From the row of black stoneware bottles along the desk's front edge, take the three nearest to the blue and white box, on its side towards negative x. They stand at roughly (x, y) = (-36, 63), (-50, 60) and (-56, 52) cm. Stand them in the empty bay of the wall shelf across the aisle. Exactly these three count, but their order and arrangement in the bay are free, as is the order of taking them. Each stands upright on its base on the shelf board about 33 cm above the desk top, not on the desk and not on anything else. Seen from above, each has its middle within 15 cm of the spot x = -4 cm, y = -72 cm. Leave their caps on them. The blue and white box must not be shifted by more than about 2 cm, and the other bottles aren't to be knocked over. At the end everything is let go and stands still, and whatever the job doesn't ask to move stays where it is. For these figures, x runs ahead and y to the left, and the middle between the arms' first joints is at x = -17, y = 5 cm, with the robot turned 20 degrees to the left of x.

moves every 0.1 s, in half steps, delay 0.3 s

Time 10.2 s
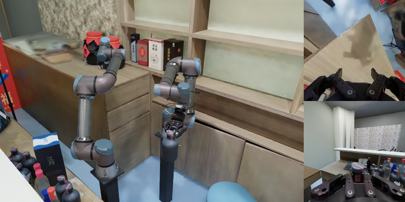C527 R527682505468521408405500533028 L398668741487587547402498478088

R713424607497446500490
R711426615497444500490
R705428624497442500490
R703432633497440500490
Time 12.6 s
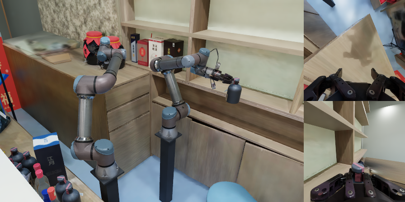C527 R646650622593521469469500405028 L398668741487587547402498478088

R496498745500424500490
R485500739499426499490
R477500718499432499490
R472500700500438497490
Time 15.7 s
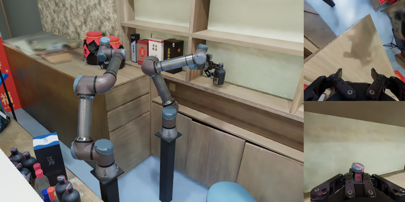C527 R640651708584521551552500415028 L398668741487587547402498478088

R463538593500486500490
R469540574501490501490
R479538551501494501490
R488534532
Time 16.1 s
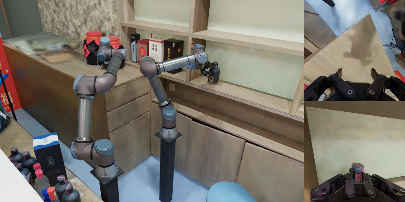C527 R633654726578521559561500420028 L398668741487587547402498478088

R494524519
R498516509
R499510504
R501506501
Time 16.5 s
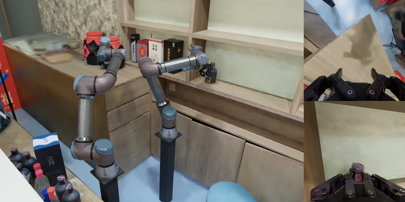C527 R630658732576521561563500422028 L398668741487587547402498478088

R501506501
R500504500
R500504500
R500504500
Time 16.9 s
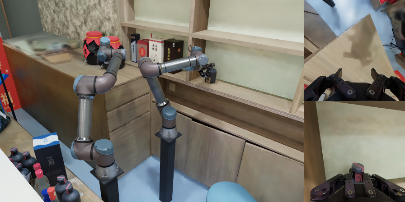C527 R630659733576520561563500422028 L398668741487587547402498478088

R500504500499500501540
R500504500499500501540
R491502492499500501540
R482500484499500501540
R465492464500502500536
R449484443500504500521
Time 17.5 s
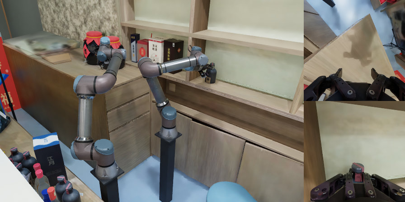C527 R630659733576521561563500422033 L398668741487587547402498478088

R454480416500514500508
R466480394500520500500
R499480363500534500507
R530482337500544500506
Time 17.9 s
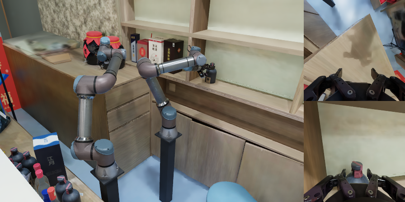C527 R626658729577521561562500421068 L398668741487587547402498478088

R560484312500552500507
R579486297500558500507
R590488285500562500507
R593490278500564500506
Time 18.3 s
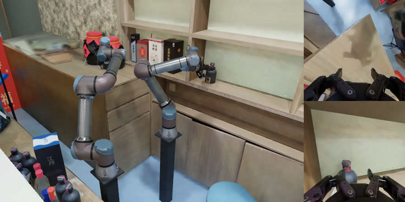C527 R626656713584521551552500414073 L398668741487587547402498478088

R590490272500566500506
R584492267500566500505
R575496262500568500505
R563498258500568500500
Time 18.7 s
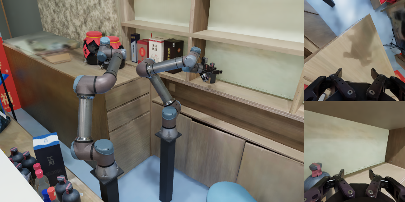C527 R637654685595521525526500403080 L398668741487587547402498478088

R547502255500568500500
R531506252500568500500
R510510252500568500500
R491514251500568500500
